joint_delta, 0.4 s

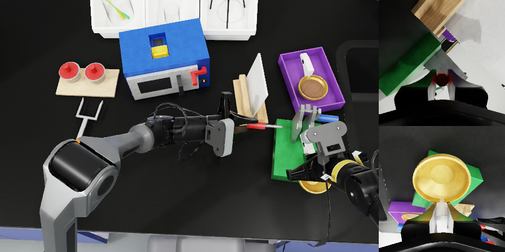R joints 17 68 -33 0 28 1, 263 -217 100, 52 15 -84, -28 96 0, 16. L joints -31 122 -65 63 -50 12, 349 -88 81, 22 -93 -29, 71 -5 71, 15. Camera 0 3 845, 41 7 -91, 5 -100 -5

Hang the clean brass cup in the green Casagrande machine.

R503505498493494510484 L498482488520489493485
